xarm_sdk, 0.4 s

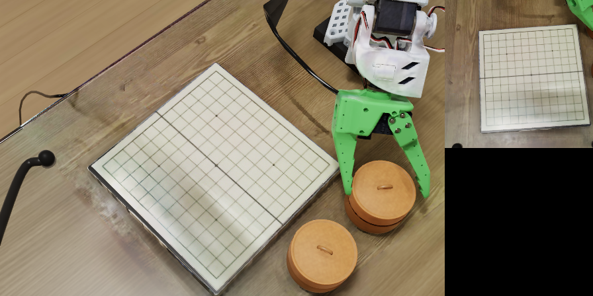R 140 129 48, 53 44 -73, 64 -76 0, 59. Camera 396 202 567, -30 -34 -89, -75 66 0
arm.set_servo_cartesian([140.1, 129.0, 48.3, 179.7, -43.4, 40.3])
arm.set_gripper_position(443)

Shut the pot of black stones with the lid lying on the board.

arm.set_servo_cartesian([140.3, 129.1, 48.4, 179.7, -43.5, 40.3])
arm.set_gripper_position(537)
